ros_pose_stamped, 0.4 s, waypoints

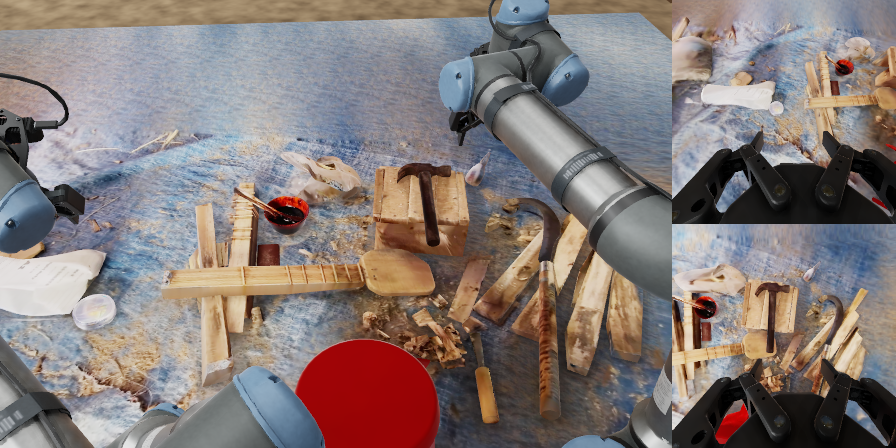R 610 -339 381, 23 0 -97, -4 -100 -1, 87. L 371 428 430, 49 0 -87, 1 -100 0, 88. Camera -370 26 1049, 75 -5 -66, -7 -100 0
right_pose: {position: {x: 0.6096, y: -0.3389, z: 0.3810}, orientation: {x: -0.993, y: 0.021, z: -0.114, w: 0.002}}
right_gripper: {position: 0.0871}
left_pose: {position: {x: 0.3705, y: 0.4278, z: 0.4300}, orientation: {x: -0.968, y: -0.005, z: -0.251, w: 0.001}}
left_gripper: {position: 0.0876}

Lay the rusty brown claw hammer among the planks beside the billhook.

right_pose: {position: {x: 0.7311, y: -0.2973, z: 0.2614}, orientation: {x: -0.999, y: 0.036, z: -0.036, w: 0.001}}
